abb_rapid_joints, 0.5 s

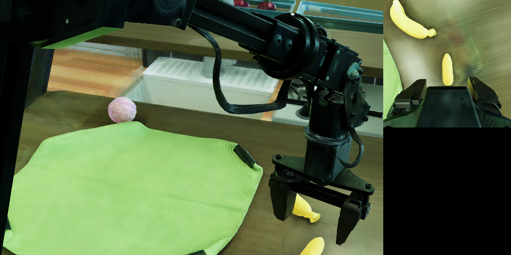R joints -28 18 11 -1 61 -14, 299 -166 55, 0 -1 -100, -25 -97 1, 56. Camera -151 -199 404, 82 29 -49, 34 -94 0
MoveAbsJ [-28.2,17.5,10.5,-1.2,61.4,-13.6], vmax, fine, tool0;
g_MoveTo 56.0;

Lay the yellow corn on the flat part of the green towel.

MoveAbsJ [-27.8,19.0,11.5,-0.9,59.1,-15.7], vmax, fine, tool0;
